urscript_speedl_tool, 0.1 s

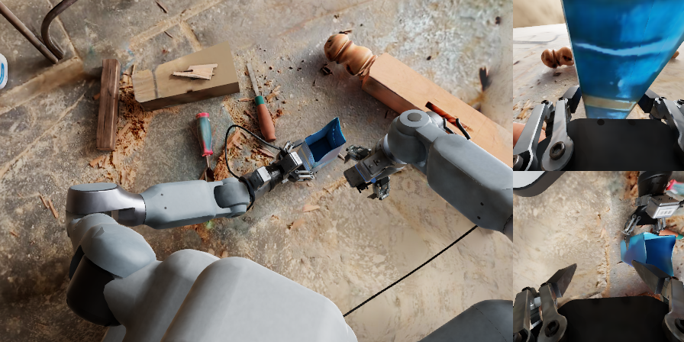R 250 1169 202, -16 98 -11, -53 0 85, 99. L 168 1313 308, 79 35 50, 53 0 -85, 79. Camera 1431, 0 98 19, 100 0 0

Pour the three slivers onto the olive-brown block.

speedl(in_tool([0.000, 0.000, 0.000, 0.00, 0.00, 0.00]), a=5) # right
rq_move(3) # right
speedl(in_tool([-0.030, -0.002, 0.013, 0.00, 0.00, 0.00]), a=5) # left
rq_move(117) # left
